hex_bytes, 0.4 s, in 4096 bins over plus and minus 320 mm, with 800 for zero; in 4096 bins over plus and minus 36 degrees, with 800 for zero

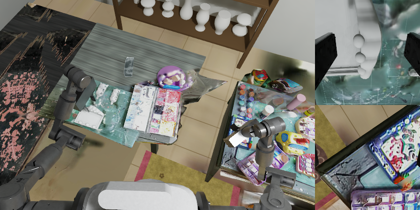R 411 1112 393, 1 96 28, 80 -18 57, 94. L -361 1082 552, 0 100 0, 37 0 93, 63. Camera 1314, 1 89 46, 100 -1 0

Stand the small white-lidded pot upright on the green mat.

8008008008008008000009388C860F800800800520
